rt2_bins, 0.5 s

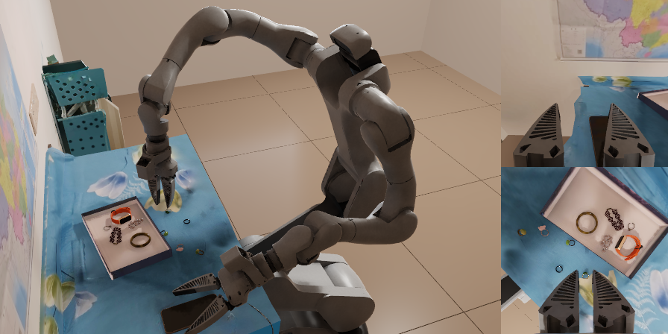R 384 -149 63, 2 1 -100, 74 -67 1, 33. L 423 336 95, 93 0 -38, 0 -100 0, 119. Base. Camera 525 1131 1060, -27 -78 -56, -95 33 0

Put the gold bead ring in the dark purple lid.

0 122 123 128 128 131 129 187 128 128 128 128 128 128 2 128 128 128
